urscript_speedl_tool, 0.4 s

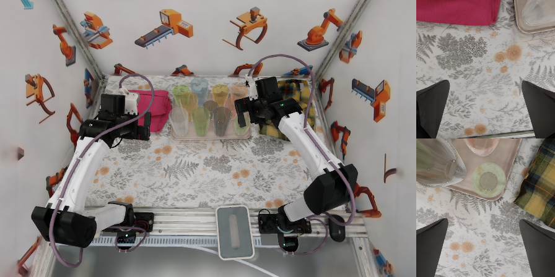R 171 742 500, -21 77 59, 94 0 33, 95. L -269 739 434, 8 78 62, 99 0 -14, 95. Camera 946, 0 88 48, 100 0 0

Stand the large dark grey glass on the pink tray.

halt
